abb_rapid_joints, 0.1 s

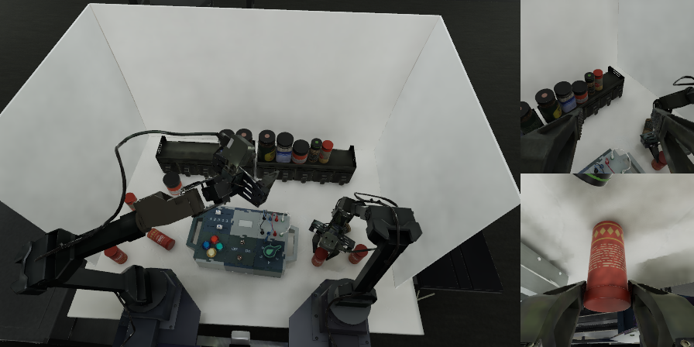R joints -2 10 49 16 62 -163, 167 -245 86, -49 28 -83, -49 -87 -1, 41. L joints -70 -24 11 37 46 -40, 228 -35 519, 69 -61 -40, -66 -75 1, 66. Camera -161 -48 1096, 54 3 -84, 5 -100 0
T_ROB_R: MoveAbsJ [-1.7,9.6,49.0,16.3,61.8,-163.4], vmax, fine, tool0;
T_ROB_R: g_MoveTo 41.3;
T_ROB_L: MoveAbsJ [-69.8,-24.3,10.5,37.4,46.2,-40.1], vmax, fine, tool0;
T_ROB_L: g_MoveTo 66.1;

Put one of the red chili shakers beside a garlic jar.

T_ROB_R: g_MoveTo 0.0;
T_ROB_L: MoveAbsJ [-69.7,-24.1,10.6,38.0,46.3,-40.2], vmax, fine, tool0;
T_ROB_L: g_MoveTo 66.6;
